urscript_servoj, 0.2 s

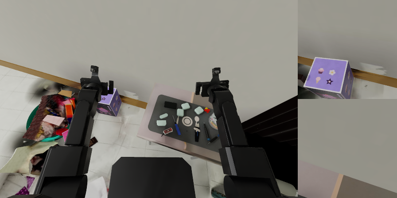R joints -7 9 -1 -86 0 0 35, 613 -284 258, 84 -11 -53, -3 -99 16, 99. L joints 6 -10 0 87 0 -1 -34, 614 277 265, 86 8 -51, 0 -99 -16, 99. Torso joints 60. Base. Camera 218 26 764, 51 0 -86, 1 -100 1
servoj([-0.1154, 0.1592, -0.0172, -1.5029, 0.0067, 0.0087, 0.6143]) # right
rq_move(2) # right
servoj([0.1110, -0.1665, 0.0055, 1.5204, 0.0065, -0.0196, -0.5981]) # left
rq_move(2) # left
set_torso([0.060])
set_base([0.000, 0.000, 0.0000])

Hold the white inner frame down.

rq_move(10) # right
rq_move(8) # left
